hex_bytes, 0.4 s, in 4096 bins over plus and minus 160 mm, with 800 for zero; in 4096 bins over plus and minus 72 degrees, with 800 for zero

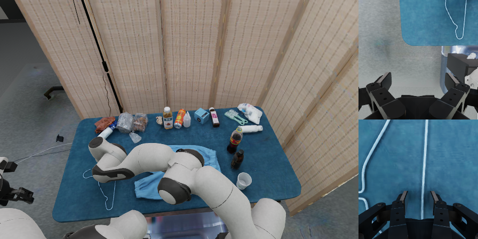R -393 1075 495, 0 100 -1, 100 0 8, 35. L -594 726 224, 0 100 0, 100 0 8, 85. Camera 1098, 0 76 65, 100 1 0

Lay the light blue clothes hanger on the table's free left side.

7FC8037DE8008008009518007FC7FE800800800000
